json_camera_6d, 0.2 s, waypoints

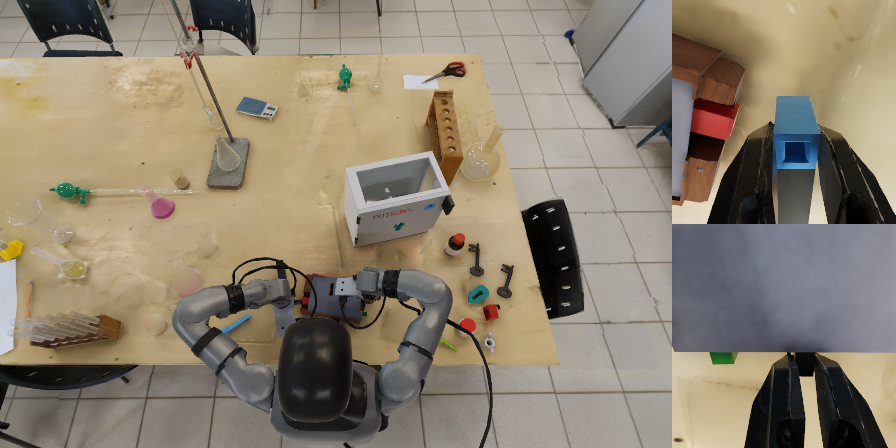R 93 212 995, 6 44 90, 13 -89 43, 10. L -137 227 974, 0 40 92, -98 20 -9, 21. Camera 1024, -1 -44 -90
{"right": {"position": [0.093, 0.212, 0.995], "rotation": [-0.989, -0.094, 0.115, 0.135, -0.893, 0.429], "gripper": 0.010}, "left": {"position": [-0.137, 0.227, 0.974], "rotation": [0.215, 0.894, -0.393, -0.977, 0.195, -0.089], "gripper": 0.021}}

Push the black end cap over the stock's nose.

{"right": {"position": [0.093, 0.212, 0.995], "rotation": [-0.989, -0.094, 0.115, 0.135, -0.893, 0.429], "gripper": 0.000}, "left": {"position": [-0.122, 0.251, 0.979], "rotation": [-0.101, 0.895, -0.435, -0.995, -0.090, 0.046], "gripper": 0.010}}
